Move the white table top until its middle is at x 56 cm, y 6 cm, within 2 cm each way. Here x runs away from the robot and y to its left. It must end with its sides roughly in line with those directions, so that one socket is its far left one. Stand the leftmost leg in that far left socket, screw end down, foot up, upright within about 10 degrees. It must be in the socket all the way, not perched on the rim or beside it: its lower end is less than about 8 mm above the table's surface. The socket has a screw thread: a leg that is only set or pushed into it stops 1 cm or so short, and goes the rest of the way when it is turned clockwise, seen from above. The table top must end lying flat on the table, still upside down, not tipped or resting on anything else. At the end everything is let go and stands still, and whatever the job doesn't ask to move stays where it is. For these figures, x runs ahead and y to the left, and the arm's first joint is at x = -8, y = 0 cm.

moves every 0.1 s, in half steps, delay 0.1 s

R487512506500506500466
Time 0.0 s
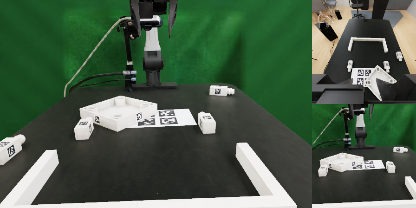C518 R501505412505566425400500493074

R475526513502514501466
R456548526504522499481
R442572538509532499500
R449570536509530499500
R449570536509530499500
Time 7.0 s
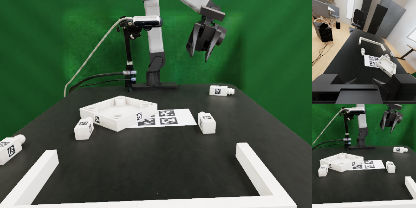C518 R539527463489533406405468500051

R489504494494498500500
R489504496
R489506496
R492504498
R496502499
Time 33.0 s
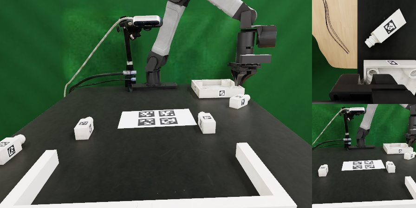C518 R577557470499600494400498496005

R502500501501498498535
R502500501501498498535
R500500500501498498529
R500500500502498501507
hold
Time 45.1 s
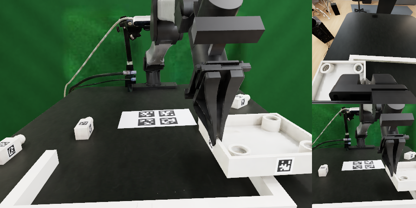C518 R524545337504569428400499492005

R431484478495500496495
R445482482495498496495
R449482484494500498495
R456480486492498498495
R464480487492498498495
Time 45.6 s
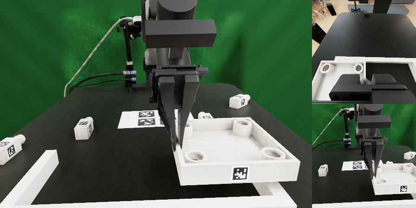C518 R509545334503569428400499495005

R468482490495498496495
R481484494
R487482494
R490480491494498498495
R490480491494498498495
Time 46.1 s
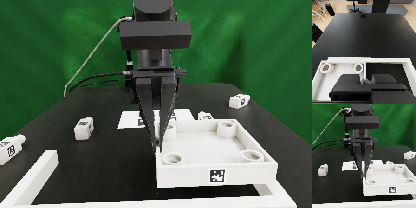C518 R501545334503569428400499496005

R488480490494498498495
R487480489495500496495
R485480489495500496495
R487480489492500498495
R495480490492500498495
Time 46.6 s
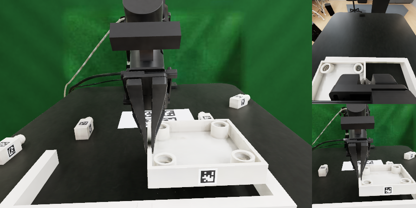C518 R498545333502570428400499496005

R502482494494498498495
R507478498
R507478498
R508476496
R508476496
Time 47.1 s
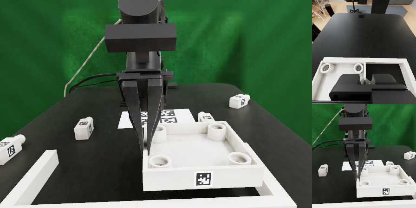C518 R497546333502569428400499496005

R506476495
R505478497
R504476495
R503478497
R502476494
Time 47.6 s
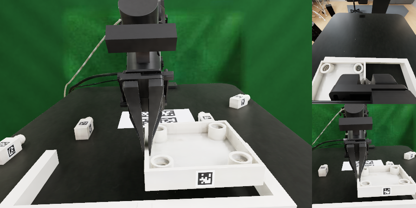C518 R497546333503569428400500495005

R501480496
R501480496
R503488499
R503490499
R502490501
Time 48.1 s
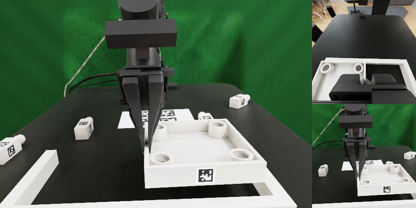C518 R498545332504568427400500495005

R500490500
R500492500
R500496500
hold
R499506502
R499508502
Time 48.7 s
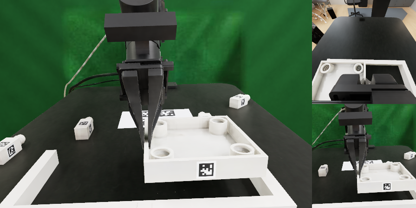C518 R498543332504567426400500495005

R499508502
R499508502
R499508502
R501506503
R501506503
R501524503504502499495
R499542504506502500495
R499558504508502501495
R500564506510502501495
R499554504508502501495
R499556502508502501495
R501562503508502501495
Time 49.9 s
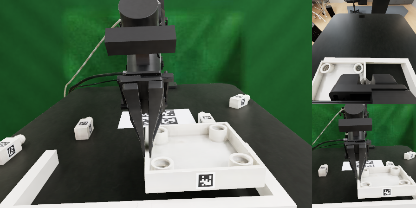C518 R498547333504568427400501496005

R501568503510502501495
R505572506512502502495
R508572502512502502495
R510574503512502502495
R515574500510502503495
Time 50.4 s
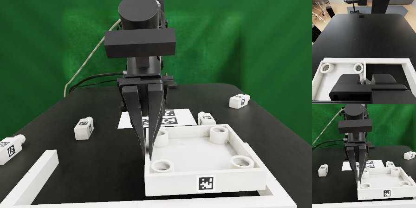C518 R498549332504568427400501496005

R518564497510502503495
R516556497508502502495
R509556497508502502495
R503552499507502504495
R501546498505502504495
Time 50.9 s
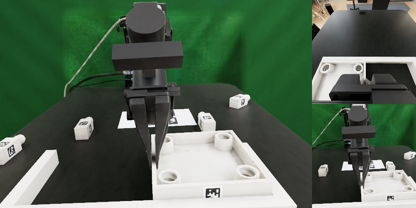C518 R500552332504570428400502496005

R501542498505502504495
R502542501505500504495
R502538501
R502528501
R502516501
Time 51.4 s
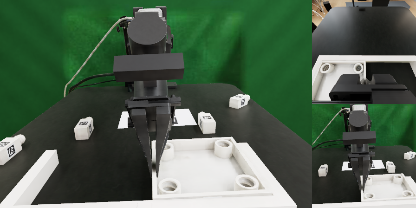C518 R500556332503571429400501497005

R500510500
R499512502
R499510502
R499510502
R499510502
R499510502
R499510502
R499510502
R499510502
R499510502
R499510502502500501540
R499510502502500501540
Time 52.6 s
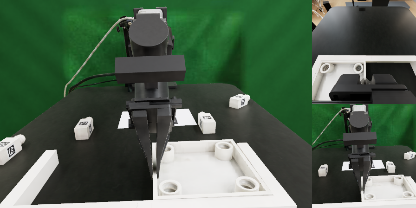C518 R500556331503571429400500497008

R501508504503500499538
R499492504500500500516
R501490504
R503492505
R501492504
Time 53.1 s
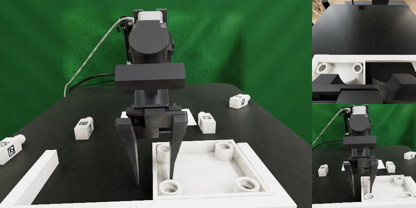C518 R500559331502571429400500497050

R502466501496500499500
R503440497492500498500
R502418494488500498500
R501396490484500499500
R528392496485502500500
